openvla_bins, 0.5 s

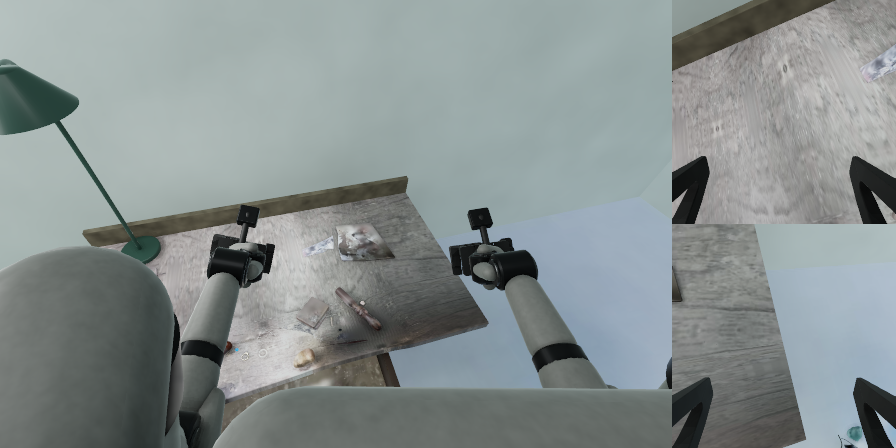R 338 73 810, 13 -2 99, 98 -16 -13, 89. L -220 65 809, -14 -4 99, 97 19 14, 89. Base. Camera 848, 1 -70 -71

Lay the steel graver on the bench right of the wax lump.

128 128 128 128 128 128 253 128 128 128 128 128 128 252 148 128 125
